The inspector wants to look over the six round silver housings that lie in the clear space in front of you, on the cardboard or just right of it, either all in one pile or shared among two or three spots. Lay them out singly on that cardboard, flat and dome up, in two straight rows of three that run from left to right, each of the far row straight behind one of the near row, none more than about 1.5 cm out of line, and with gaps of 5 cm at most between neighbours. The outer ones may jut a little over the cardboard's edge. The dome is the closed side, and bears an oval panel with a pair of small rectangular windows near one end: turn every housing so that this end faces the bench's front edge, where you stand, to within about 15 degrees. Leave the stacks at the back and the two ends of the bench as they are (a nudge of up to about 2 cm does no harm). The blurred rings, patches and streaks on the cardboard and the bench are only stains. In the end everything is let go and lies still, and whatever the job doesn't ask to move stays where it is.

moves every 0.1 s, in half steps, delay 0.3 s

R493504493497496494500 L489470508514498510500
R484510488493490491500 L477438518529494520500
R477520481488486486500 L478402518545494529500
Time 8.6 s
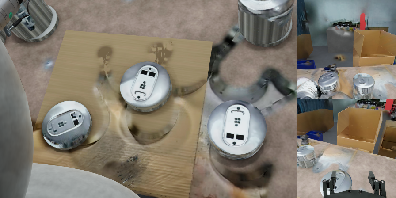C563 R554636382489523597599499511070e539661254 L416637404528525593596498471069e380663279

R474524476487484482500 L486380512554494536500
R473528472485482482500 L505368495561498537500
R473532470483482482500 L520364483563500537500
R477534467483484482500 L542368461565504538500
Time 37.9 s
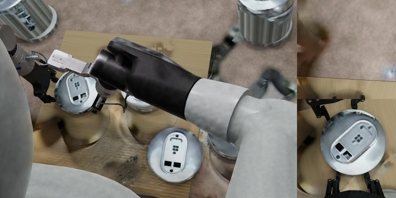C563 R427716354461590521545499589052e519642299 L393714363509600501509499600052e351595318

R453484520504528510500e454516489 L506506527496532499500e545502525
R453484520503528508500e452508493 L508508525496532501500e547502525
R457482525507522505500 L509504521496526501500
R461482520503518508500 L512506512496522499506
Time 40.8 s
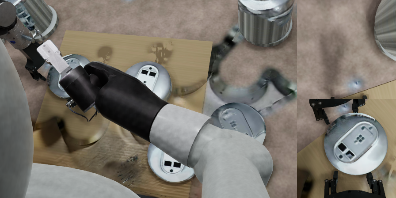C563 R414717358466586539577501564061e504650293 L387715380505600497549500587060e366597326

R530454487499500496516 L520454485500500498517
R552474471497500496517 L539480467499498496518
R595488459495500495512e593500487 L582488453495498493512
R625486458493500493500e617488485 L612482452494498491500
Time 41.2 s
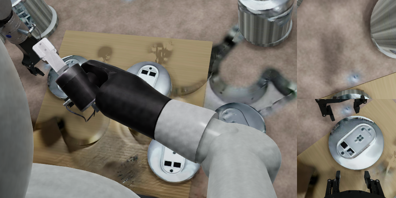C563 R415710356467586539576500565055e508649294 L388709380506600497549500587054e364593325

R646492461494496489500 L628484451496500488500
R643496459494496491500 L628492451496500488500
R642498461494500491500 L626496450494500491500
R641500459494500491500e615450461 L627500447494500491500
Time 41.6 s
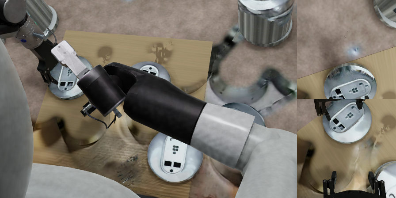C563 R433706347469589534575501566069e525648290 L405706371511599494547500588068e365589326

R641500457494500491500e615432461 L627502445494500491500
R647502458494498487500 L629502445494500491500
R645504457492498489500 L629502445494500491500
R645504455494498489500 L627502445494498491500
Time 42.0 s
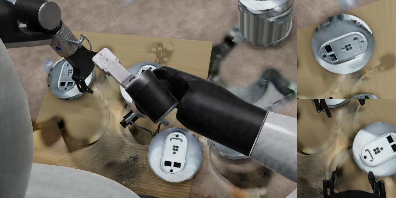C563 R460705337472592529574501567069e548642282 L431705362518598491546500589068e373590328

R646504452494498489500 L627502445494498491500
R644502453492498489500e566408429 L627502447494500489500
R646502452492500487500e553410425 L627502445494500489500
R647498454494500487500 L625502446494498491500e577528498
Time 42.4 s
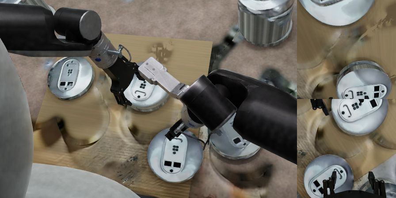C563 R487705328476594524572501569069e566627269 L457705351524596488544500590068e384594331

R629500457494500489500 L612500452497498492500e570526495
R613500462494500491500 L595500461497500492500
R586500470495500493500 L574502468497500494500
R571502477495502493500 L559502474497498496500
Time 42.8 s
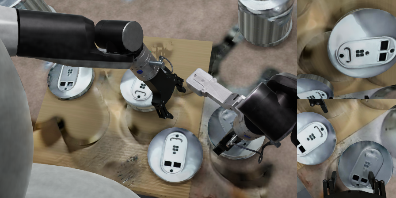C563 R513705318481597518571500571069e577611255 L482705341531594485543500590068e398600332

R541502487 L532500485
R521502495 L509500494
R510502496
R510504496
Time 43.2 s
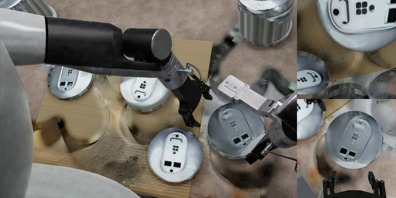C563 R528704313484598515570500571069e579604246 L496705335535592484542500591068e407604330

R510504496
R510502496
R508502497
R504502497
R502500500
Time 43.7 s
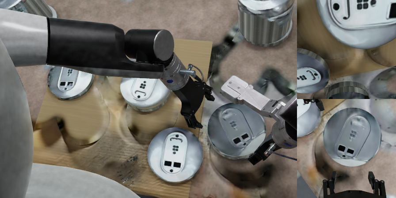C563 R529704313485598515571500571069e579604245 L497705335535592483542500591068e408604330

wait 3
R507500507500488502500 L497500492500488500500
R512500514502474502500 L493500483502476502500
R518500525502460502500 L491500467500462502500
R519500531501450504500 L491500459498450502500
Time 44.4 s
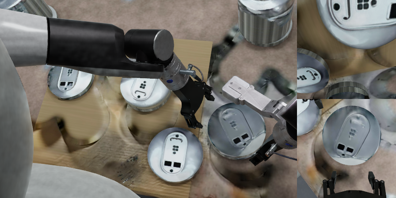C563 R530704313485598515569500572069e579604245 L497705335535592485540500592068e407605330

R516500540503448504500 L494500450496448503500
R513500541503448504500 L498500448496450501500
R506500538503454504500 L503500453496456501500
R503500534502462502500 L505502457496462501500
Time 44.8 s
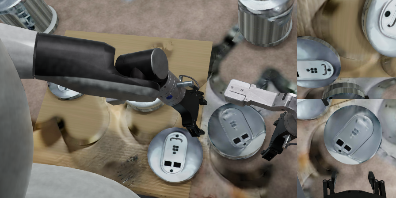C563 R534705318479597510543500590069e579604248 L495705331536593498509499600068e400611330

R500500526500470502500 L509500466498472500500
R498500523500476502500 L509500470498480500500
R498500512500488500500 L508498485498488498500e510498500
R495500505 L506500489e505488507
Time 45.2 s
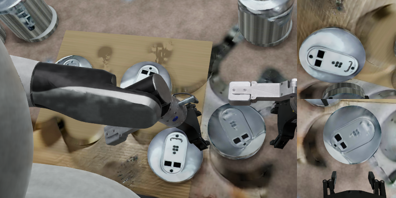C563 R536705324475597503512500599069e578607254 L494705324533594509476499597068e397625325

hold
hold
hold
hold
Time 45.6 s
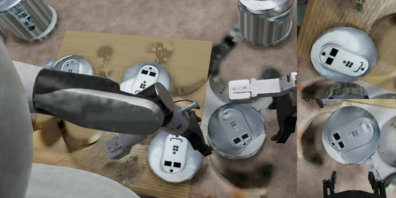C563 R536705326475597502505500600069e577608258 L495705321533594510469500595068e398628324

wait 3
R498514498 L502512500
R494528499 L504526501
R495536497 L500538502
R497538496 L498540500
R495532497 L502532500
R489526496 L508524499
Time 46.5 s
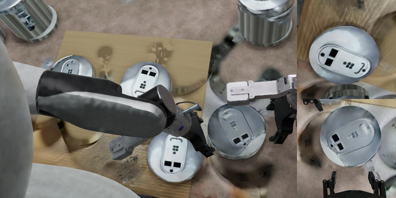C563 R535708327475597502505499600069e576609259 L496708321533594511470500595068e399628324

R485516496 L512516500
R483508495 L514510502
R479502495 L519502503
R477502494 L521498503
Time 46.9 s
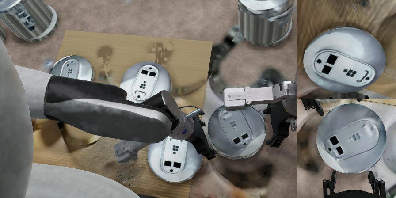C563 R533713326475597502505499600069e576611261 L497713321533594510470500595068e401630322

R479502495500498502495 L516494501500500500495
R479500495501496504495 L512490500500500498495
R479500497501496506492 L512488500501500496495
R479498497501498506492 L512488500501500496506
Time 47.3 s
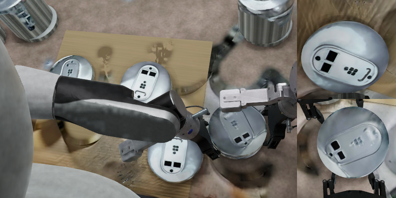C563 R532714326477597502506499600069e575611261 L499715321531594510470500595070e404630322

R479490497499498504495 L512480500
R479482497499498504495 L512472500
R478468500501496506506 L512460502
R478458500501496506500 L512454502
